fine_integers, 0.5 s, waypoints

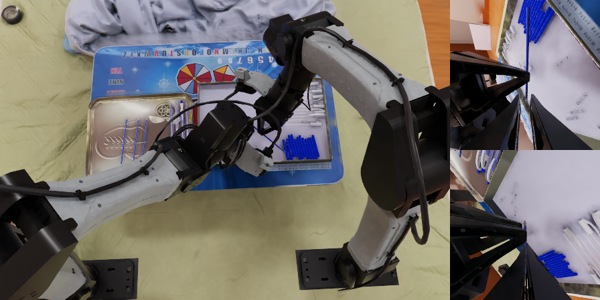R 294 -107 77, -31 30 -90, 66 -62 -43, 2. L 304 -73 80, 55 -54 -64, -46 44 -77, 18. Camera 51 3 715, 30 -4 -95, -5 -100 3
29373,-10682,7665,-24949,-10824,2359,152,30434,-7251,7989,-10158,23698,-11202,1794

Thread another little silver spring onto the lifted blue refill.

28870,-10608,7862,-24770,-10704,2644,0,29250,-5426,7732,-10341,23922,-10459,1884
